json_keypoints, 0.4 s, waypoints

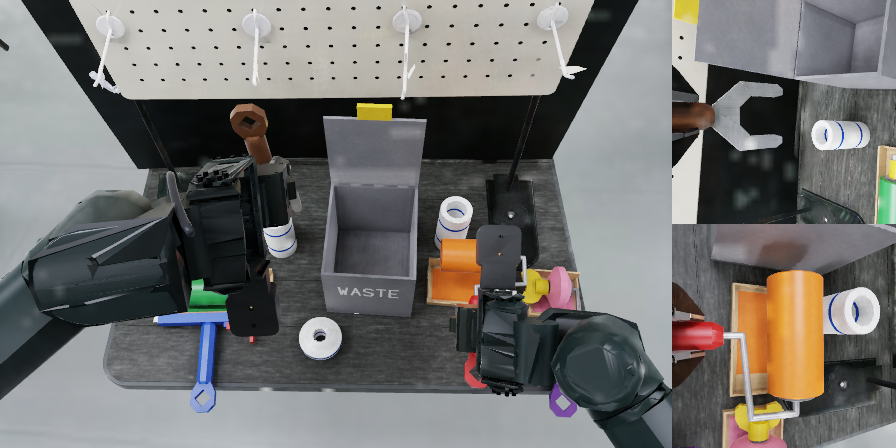R 456 -157 92, 50 -5 -87, -7 -100 2, 22. L 544 116 329, 79 0 -62, -3 100 -4, 22. Camera 145 -1 865, 52 5 -85, 1 -100 -5
{"right": {"points": [395.8, -150.7, 196.3, 457.1, -135.7, 92.1, 454.1, -177.6, 92.8]}, "left": {"points": [449.6, 116.6, 403.0, 543.2, 137.3, 327.9, 544.5, 95.4, 329.7]}}

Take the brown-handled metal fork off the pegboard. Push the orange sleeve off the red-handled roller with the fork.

{"right": {"points": [379.2, -153.1, 218.3, 469.9, -159.4, 139.4, 471.1, -178.7, 144.9]}, "left": {"points": [463.4, 163.0, 405.7, 534.2, 154.8, 308.6, 537.6, 136.1, 314.7]}}
